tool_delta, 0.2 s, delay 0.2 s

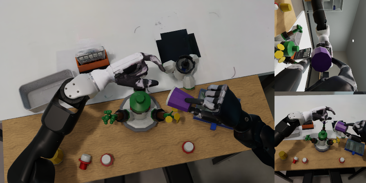R 125 726 234, -97 8 23, -7 -100 5, 42, tips 1 89 169, 0 148 180, -12 94 122, -29 102 125, -46 105 121. L 54 704 302, 88 0 -47, 47 -20 86, 27, tips -3 105 158, -3 158 162, 11 110 106, 31 106 108, 49 108 108. Camera 1005, 0 94 35, 100 0 0

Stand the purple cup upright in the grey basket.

R489500503505487476458t500500500i500500500 L525520506515491482498
